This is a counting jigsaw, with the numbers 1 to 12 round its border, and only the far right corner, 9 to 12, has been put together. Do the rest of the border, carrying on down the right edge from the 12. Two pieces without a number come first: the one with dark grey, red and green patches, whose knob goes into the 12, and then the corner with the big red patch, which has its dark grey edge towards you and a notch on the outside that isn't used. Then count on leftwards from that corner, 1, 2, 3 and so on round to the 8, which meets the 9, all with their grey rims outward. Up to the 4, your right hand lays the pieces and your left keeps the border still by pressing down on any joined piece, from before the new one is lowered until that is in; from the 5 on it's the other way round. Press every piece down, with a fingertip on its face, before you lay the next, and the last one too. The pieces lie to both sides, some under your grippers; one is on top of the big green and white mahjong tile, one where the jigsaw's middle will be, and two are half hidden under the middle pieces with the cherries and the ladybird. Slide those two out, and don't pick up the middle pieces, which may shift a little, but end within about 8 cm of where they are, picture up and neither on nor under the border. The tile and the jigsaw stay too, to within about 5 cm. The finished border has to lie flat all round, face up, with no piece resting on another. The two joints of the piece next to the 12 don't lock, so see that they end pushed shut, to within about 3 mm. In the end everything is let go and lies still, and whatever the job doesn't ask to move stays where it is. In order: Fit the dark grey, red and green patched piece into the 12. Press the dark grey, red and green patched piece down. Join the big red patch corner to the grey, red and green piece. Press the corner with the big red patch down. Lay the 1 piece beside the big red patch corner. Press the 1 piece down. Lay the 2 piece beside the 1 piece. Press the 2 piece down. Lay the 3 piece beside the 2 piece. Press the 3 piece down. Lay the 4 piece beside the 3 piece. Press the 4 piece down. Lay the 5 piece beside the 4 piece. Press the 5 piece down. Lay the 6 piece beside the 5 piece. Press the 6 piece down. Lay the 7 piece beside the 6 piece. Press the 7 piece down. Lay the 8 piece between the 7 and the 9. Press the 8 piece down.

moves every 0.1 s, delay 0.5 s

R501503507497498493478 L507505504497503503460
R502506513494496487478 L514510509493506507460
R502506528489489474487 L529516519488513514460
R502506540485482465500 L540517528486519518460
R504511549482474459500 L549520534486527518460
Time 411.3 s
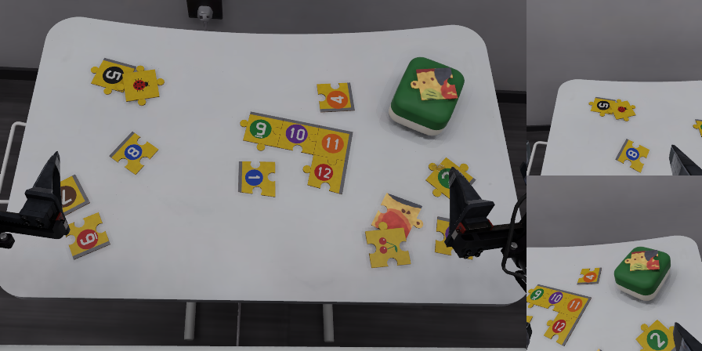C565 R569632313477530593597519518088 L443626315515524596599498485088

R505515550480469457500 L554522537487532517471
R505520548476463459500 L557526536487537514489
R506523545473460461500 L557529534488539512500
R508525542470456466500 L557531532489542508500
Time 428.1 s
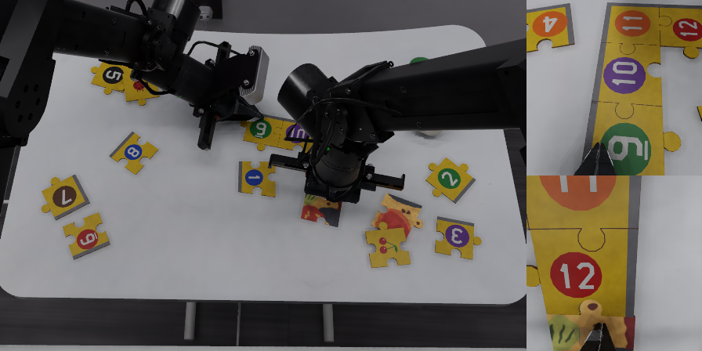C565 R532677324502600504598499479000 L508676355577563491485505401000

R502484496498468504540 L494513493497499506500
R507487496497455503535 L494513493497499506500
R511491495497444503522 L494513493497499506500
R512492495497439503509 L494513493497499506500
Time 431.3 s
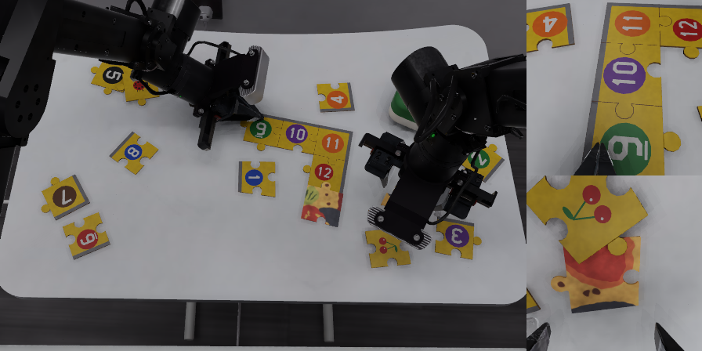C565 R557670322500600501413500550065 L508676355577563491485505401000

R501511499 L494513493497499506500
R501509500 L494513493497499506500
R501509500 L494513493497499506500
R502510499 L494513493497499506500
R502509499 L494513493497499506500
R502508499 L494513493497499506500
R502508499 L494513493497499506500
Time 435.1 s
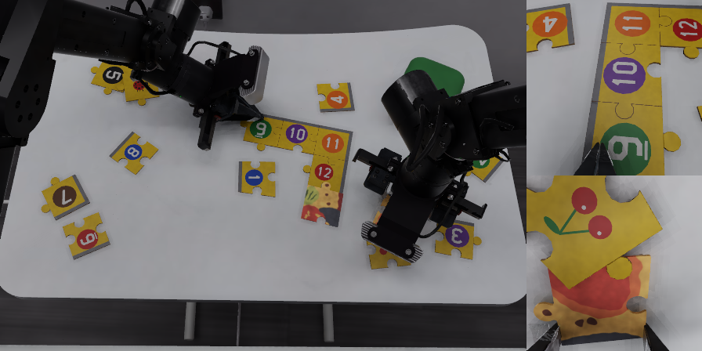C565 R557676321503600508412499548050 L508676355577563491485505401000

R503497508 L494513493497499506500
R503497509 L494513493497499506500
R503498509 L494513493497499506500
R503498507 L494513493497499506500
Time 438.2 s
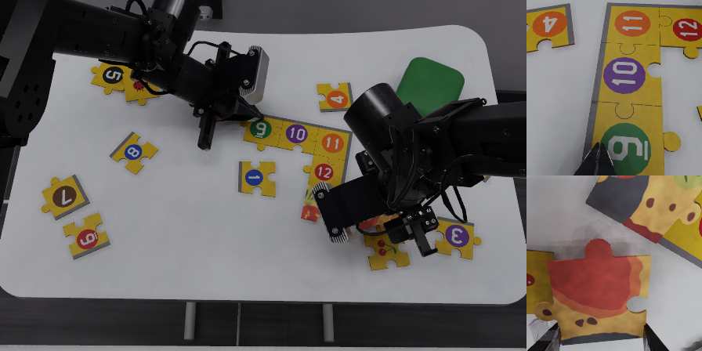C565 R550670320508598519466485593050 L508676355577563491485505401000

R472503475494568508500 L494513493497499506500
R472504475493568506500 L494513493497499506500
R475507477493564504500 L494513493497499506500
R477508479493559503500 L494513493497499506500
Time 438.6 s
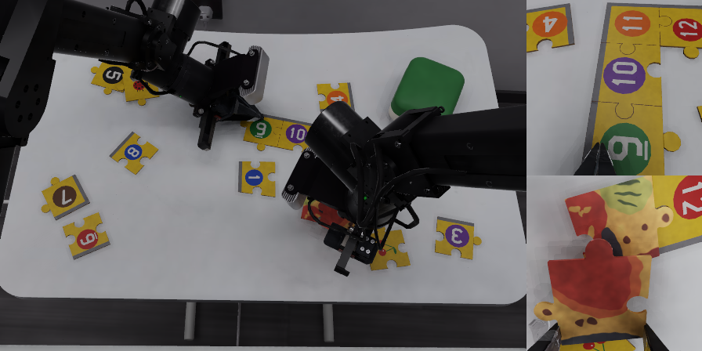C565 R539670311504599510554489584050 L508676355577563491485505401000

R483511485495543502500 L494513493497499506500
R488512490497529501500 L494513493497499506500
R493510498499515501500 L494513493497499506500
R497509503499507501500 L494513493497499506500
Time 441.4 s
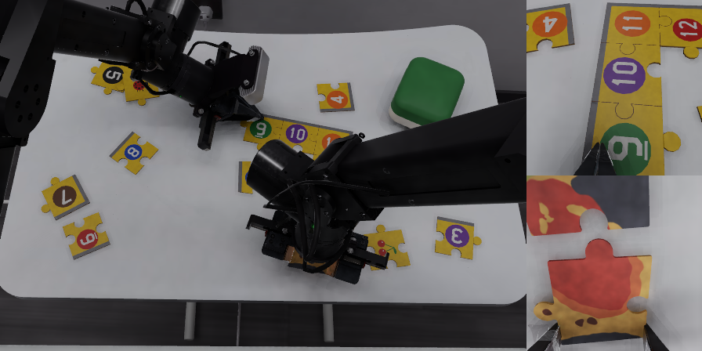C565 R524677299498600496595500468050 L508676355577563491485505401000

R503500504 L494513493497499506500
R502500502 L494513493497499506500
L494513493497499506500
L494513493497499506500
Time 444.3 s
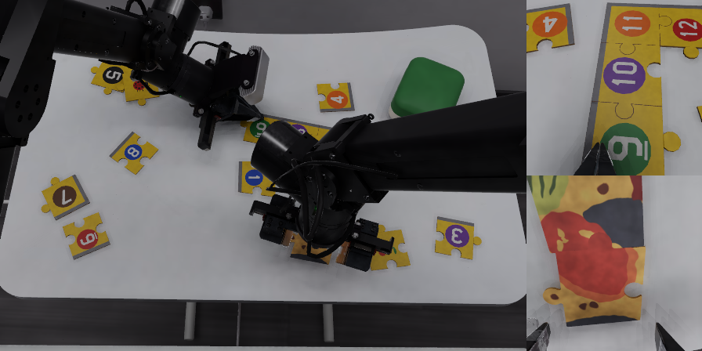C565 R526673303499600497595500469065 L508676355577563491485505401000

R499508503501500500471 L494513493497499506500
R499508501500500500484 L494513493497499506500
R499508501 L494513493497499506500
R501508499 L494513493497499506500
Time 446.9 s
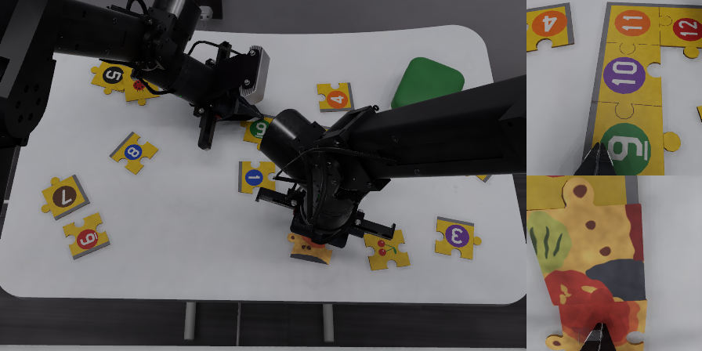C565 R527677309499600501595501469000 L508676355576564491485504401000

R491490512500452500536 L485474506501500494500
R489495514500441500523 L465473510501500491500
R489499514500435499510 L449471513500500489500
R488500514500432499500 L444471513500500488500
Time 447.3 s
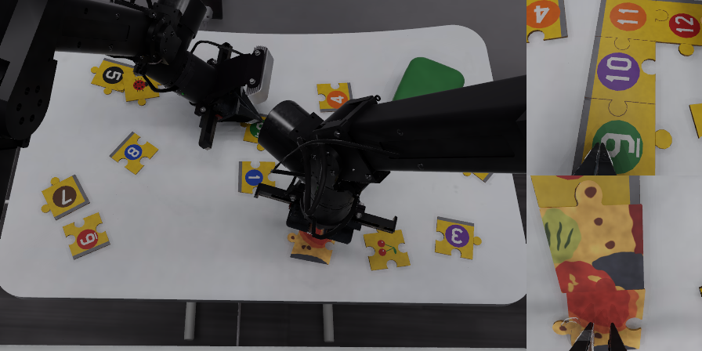C565 R527673309500600500597500474020 L507676354572569489485500401000

R487499515500431499500 L447471512501501487500
R488499515500431499500 L465475509502502488500
R488500515500432499500 L480480505502502490500
R488500515499432499500 L495485501501501493500
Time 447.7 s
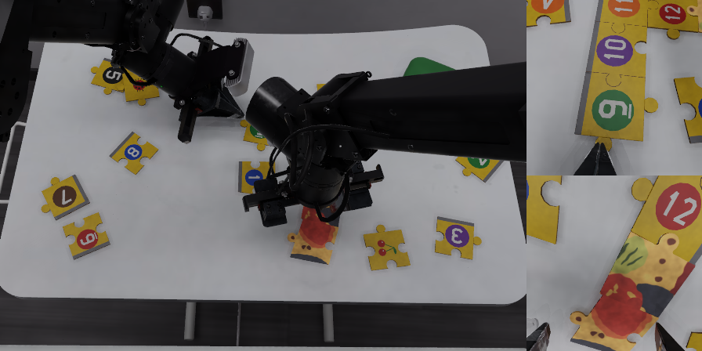C565 R523670315499600501595500532065 L498672355572568489486498401000

R487500515499431499500 L501486503502500494500
R487500515499431499500 L504487505502499494500
R487500514499431499500 L504487505502499494500
R488500514499432499500 L504487505502499494500
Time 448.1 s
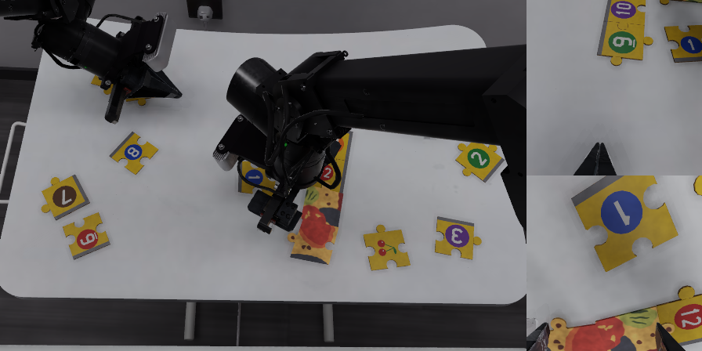C565 R518669322499600501540499592066 L478667359578562489487499401000

R488500514499431499500 L504487504501499494500
R489500513499436499500 L503489504501500496500
R490500511499441500500 L502492503501500497500
R493500506499457500500 L501495502
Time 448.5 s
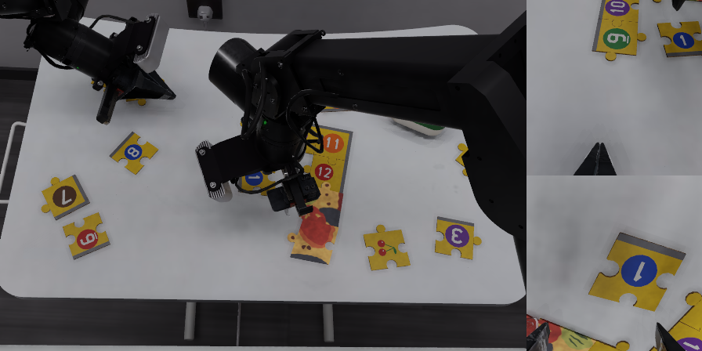C565 R512670328500600501459499591066 L476667359578562488486499401000

R495500503499471500500 L500498500
R497500500499485500500 L500499500
R498500498499494500500
R499499498
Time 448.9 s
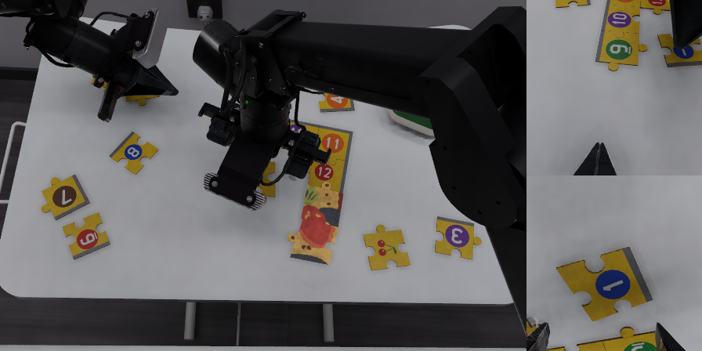C565 R507670335500600502406500534066 L477665359580558488486500401000

R499499498
R498500497
R498500497
R499500498
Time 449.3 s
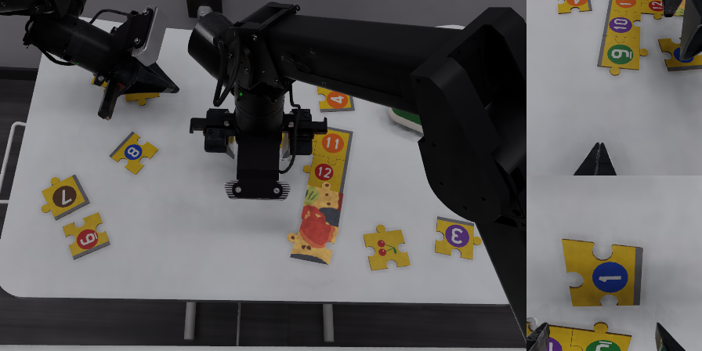C565 R506670336500600502400500502066 L478664360581557489486500401000

hold
hold
hold
R499507500
R499513500
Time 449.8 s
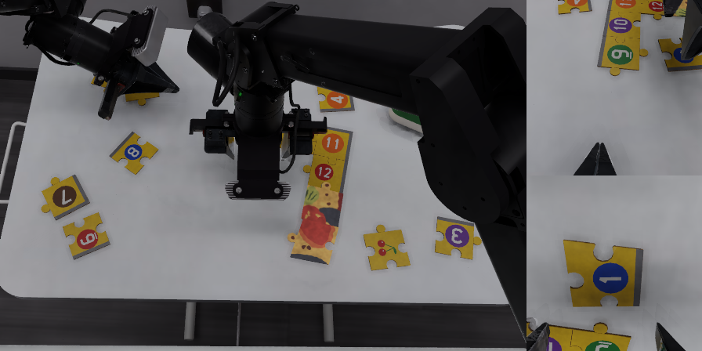C565 R506670336501600501400501501066 L478664360581557489486501401000

R499516500
R499511500
R499508501
R499508501
R500509500
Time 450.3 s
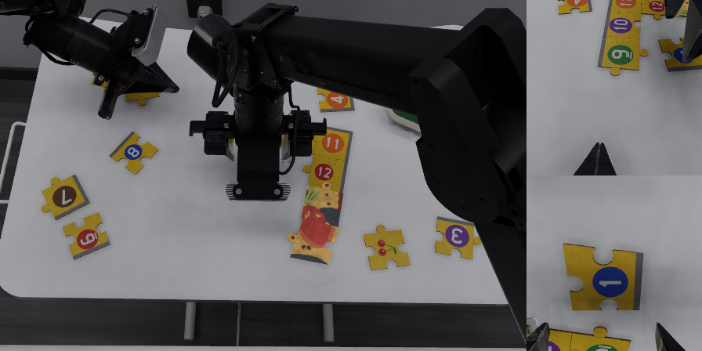C565 R506671336501600500400501501066 L478664360581557489486501401000

R500508500
R500507501
R500508501
R500506500
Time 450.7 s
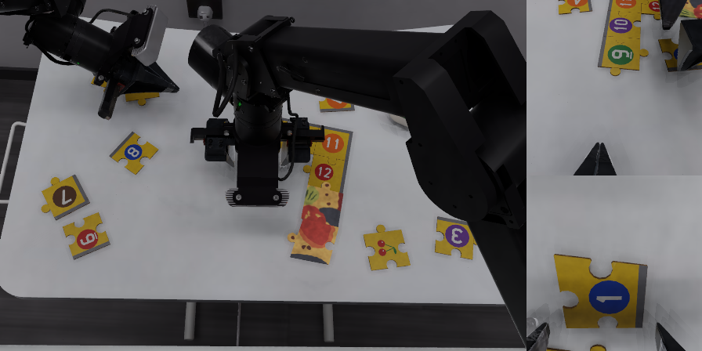C565 R506675336501600500400501501066 L478664360581557489486501401000

R500505500
R500505500
R500505500
R500505500
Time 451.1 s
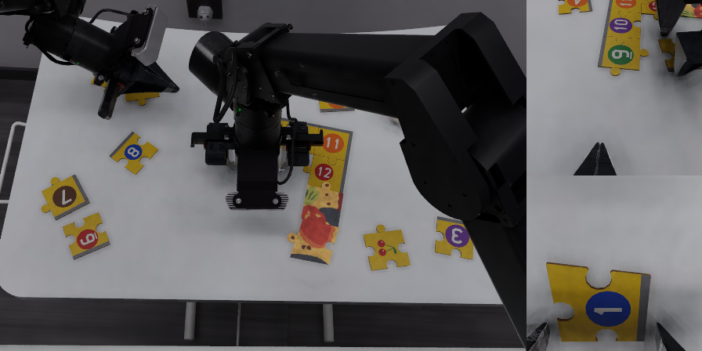C565 R506677335501600500400501501066 L478664360581557489486501401000

R500504500
R500505500
R500504500500500500478
R500504501500500500478
R501504500499500500487
R501504500499500500492
R501504500499500500492
R501504500499500500492
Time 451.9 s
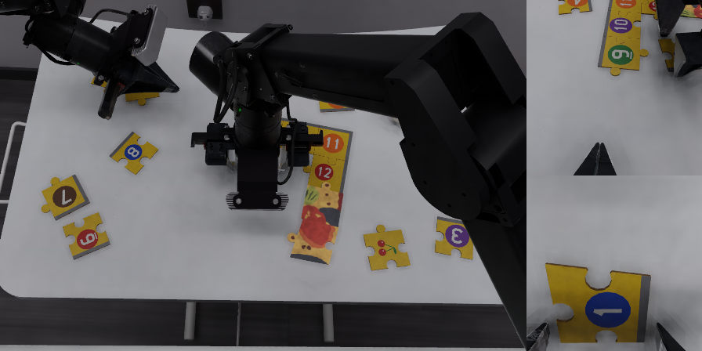C565 R506677335501600500400501501066 L478664360581557489486501401000

R500504500
R500504500
R501504500
R500504500
R500504500
R501504500
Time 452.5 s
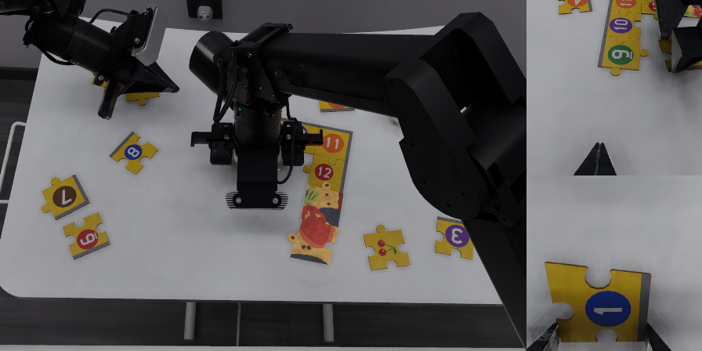C565 R506677336501600500400501501052 L478664360581557489486501401000

R501504500
R500504500
R500504500
R500504500
R500504500
R501504500
R501504500
R501495500
R500487500
R501483498500508500490
R501479497500516500490
R500480495501533500490
R501483493500547500490
R502487491500558500490
R502489491501563501490
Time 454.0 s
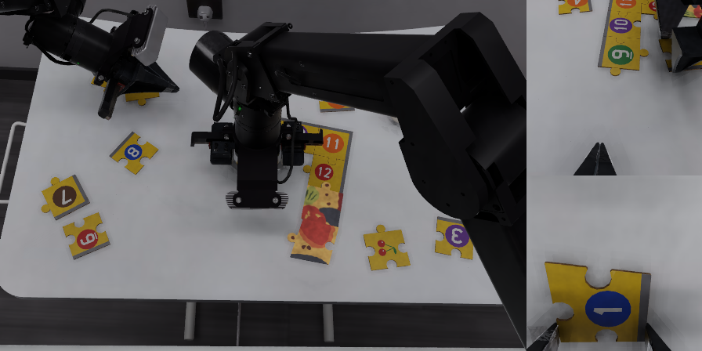C565 R506677336501600500400501500052 L478664360581557489486501401000

R501491491501565501490
R499491492501566501490
R499491493501567501490
R500491492501567502490
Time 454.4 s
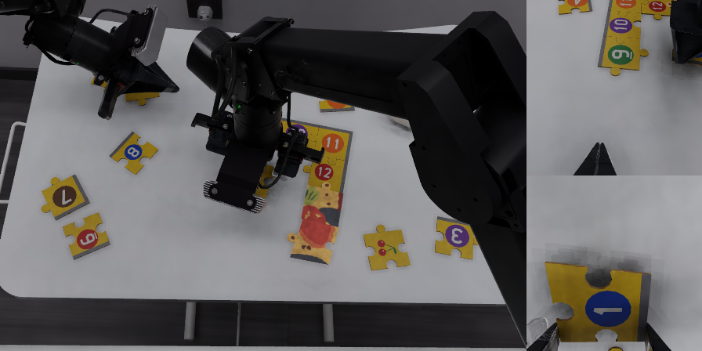C565 R506673334501600499406501533052 L478664360581557489486501401000

R499491492502566502490
R499491493501566502490
R498492493501566502490
R499492493501567502490
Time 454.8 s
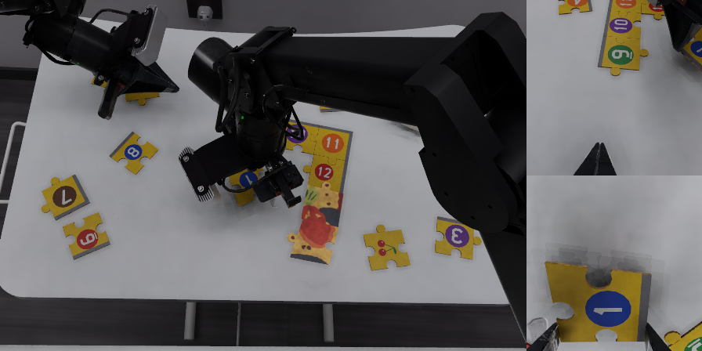C565 R507673330502600498456502590053 L478664360581557489486501401000

R498492492501567502490 L509501499
R498492493501566502490 L518503497
R498492493501566502490 L538506495
R499492493501566501490 L554508494
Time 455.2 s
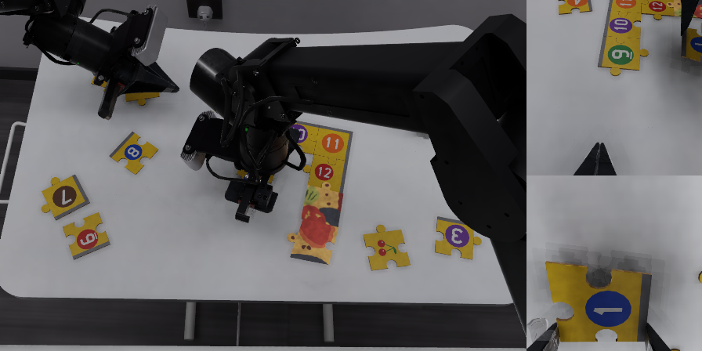C565 R509673326501600499533501594052 L478664360581557489486501401000

R499492493501567501490 L560510494
R499492494501567501490 L556511496
R499492494501566501490 L538512500
R499492494501566502490 L524515501500497501500
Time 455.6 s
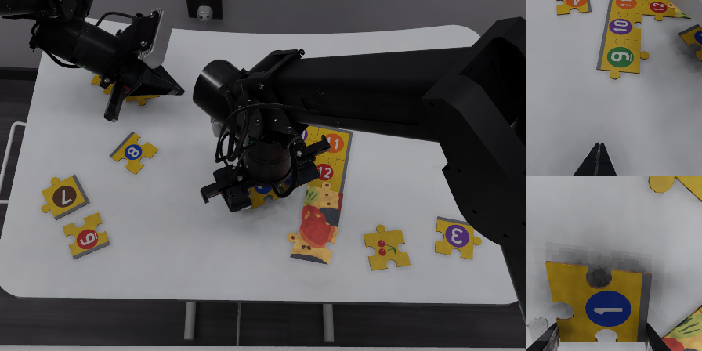C565 R510673321500600498595501532052 L481665359581557488486500401000

R499493493501564502490 L508518501500497502500
R499494494501562501490 L502518502
R499496495501554501490 L499516502
R500497497501546501490 L499514502
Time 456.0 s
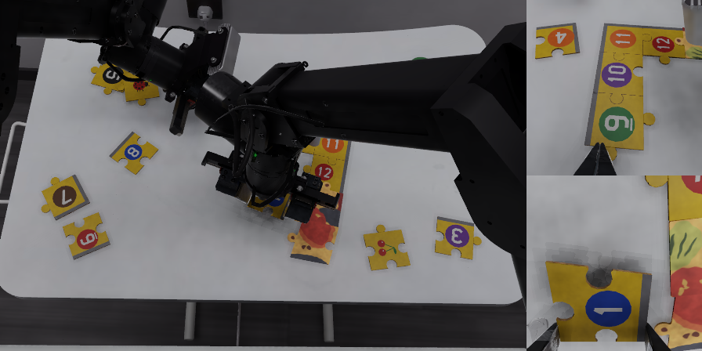C565 R510672317500600499589500454052 L503668355582556487484501401000

R500497499501536501490 L498513501
R499496500501529501490 L498513501
R498496500501519501490 L498510502
R499496501501512501490 L499507502
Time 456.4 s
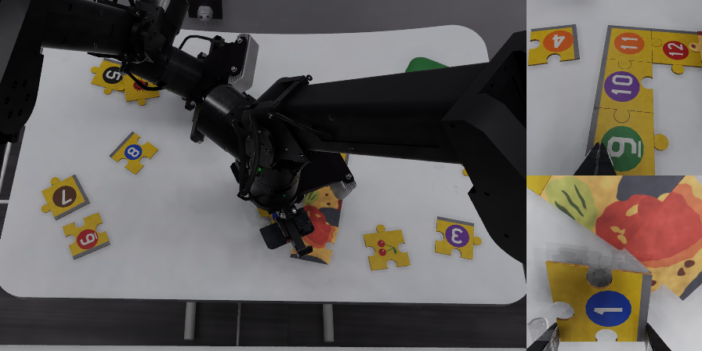C565 R510672313499600499533499406052 L507672355582556489486501401000

R499496501501508500490 L498507501
R499496501501506500490 L497509500
R499495501501505500490 L496513499
R499496502501504500490 L495515497
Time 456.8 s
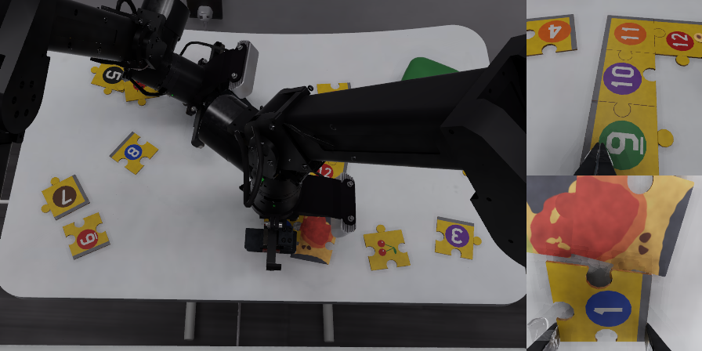C565 R511674311499600499495499400052 L507675355582556489486501401000

R500496502 L495513498
R500496502 L495513499500499504500
R499498500 L495513499499499504500
R497501497 L495513498499499504500
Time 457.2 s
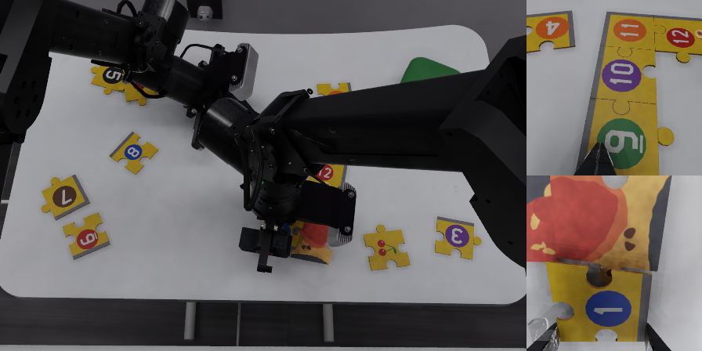C565 R510674311498600499482499402052 L507676355582556489486501401000

R497502497 L495513498500499505500
R498502498 L495513499500499505500
R500502501 L495512499500499505500
R500502501 L495512499499499505500
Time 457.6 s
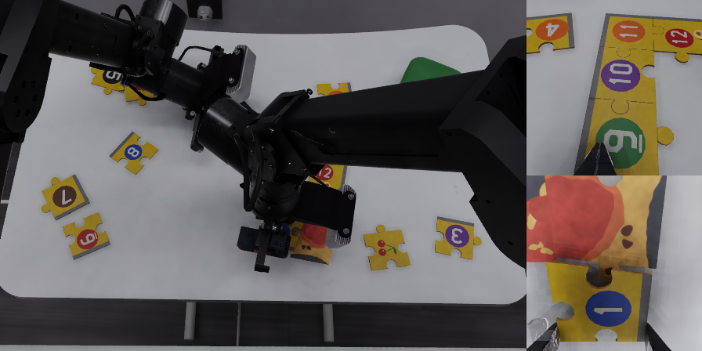C565 R510674311498600500480499402052 L507676355584554489486502401000

L495512499499499505500
L495512499500498505500
R501498501 L495512499500498506500
R501498501 L495512500500498506500
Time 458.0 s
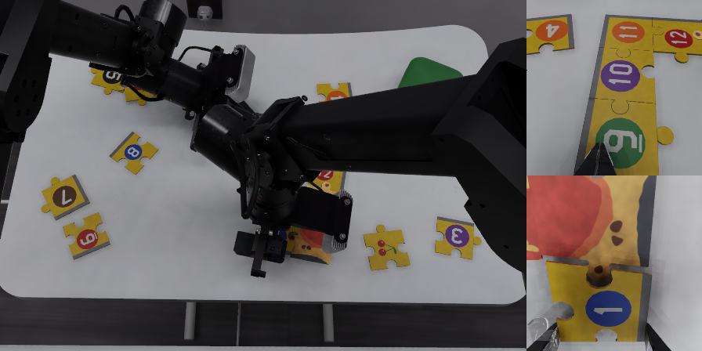C565 R509675310498600500480499402052 L507676355584553489485502401000

R501498501 L495512500499498507500
R501499501 L495512500499498507500
L495512499499498507500
L495512500500498506500
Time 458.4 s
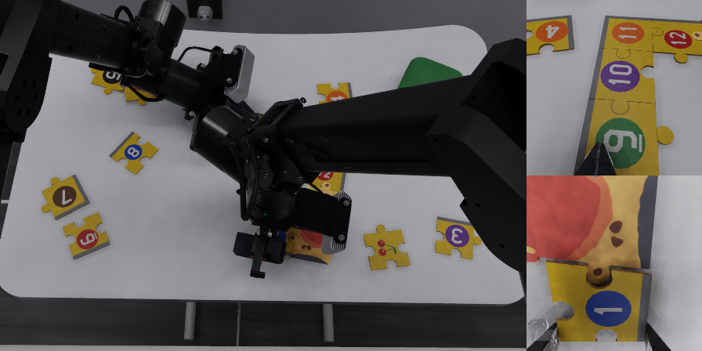C565 R509676310498600500480499402052 L507676355584552489485502401000

L495512500500499506500
L495511500500499506500
L495511500500498506500
L495512500500498506500
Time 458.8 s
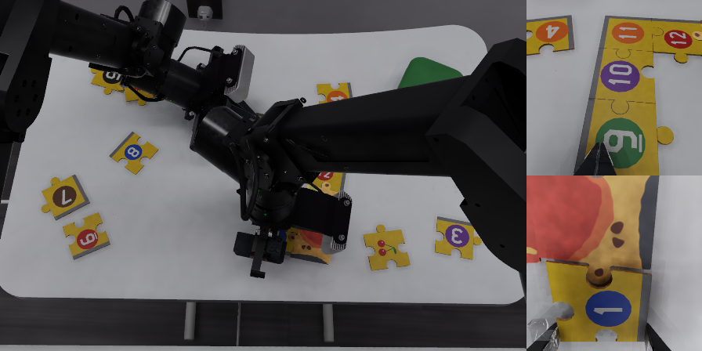C565 R509676310498600500480500402052 L507676355584552489485502401000

L495511500500498506500
L495511500500499506500
L495512500500499506500
L495512500500498506500
R499500500 L495511500500498506500
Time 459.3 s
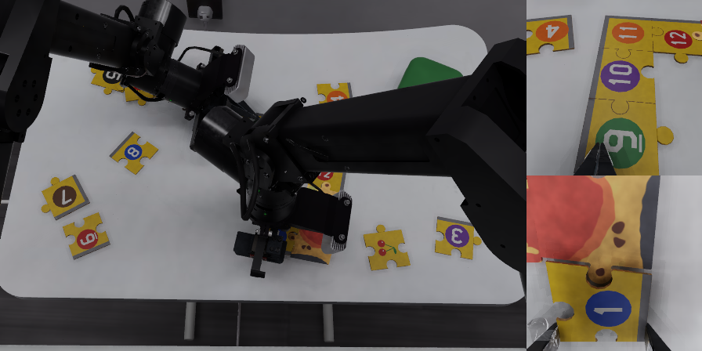C565 R509676310498600501480500402052 L507676355584553488485502401000

R499501500 L495511500500498506500
L495511500500499506500
L495512500500499506500
R499501500 L495512500500498506500
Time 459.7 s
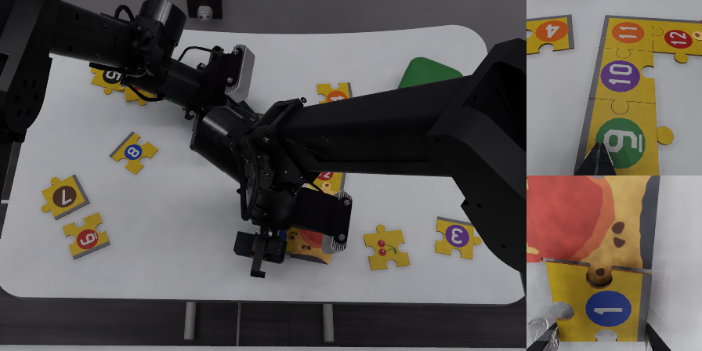C565 R509676310498600501480500402052 L507676355584553488485502401000

R499502500 L495512500500498506500
R500503500 L495511500500498506500
R500503500 L495511500500499506500
R500503500 L495511500500499506500
